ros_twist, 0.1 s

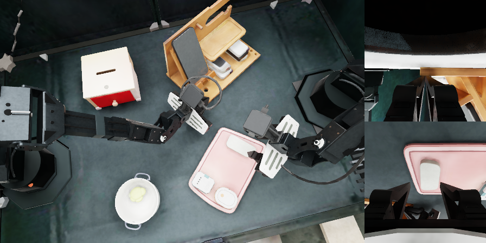R -91 -171 64, 32 31 -90, -71 70 -1, 48. L 87 -86 23, 48 -78 -40, 85 53 -1, 0. Camera -181 22 665, 32 -3 -95, -22 -97 -5

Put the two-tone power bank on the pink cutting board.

right_twist: {linear: {x: 0.126, y: -0.057, z: -0.007}, angular: {x: 0.15, y: -0.17, z: -0.18}}
right_gripper: {position: 0.049}
left_twist: {linear: {x: 0.004, y: 0.000, z: 0.002}, angular: {x: 0.00, y: 0.00, z: 0.00}}
left_gripper: {position: 0.000}
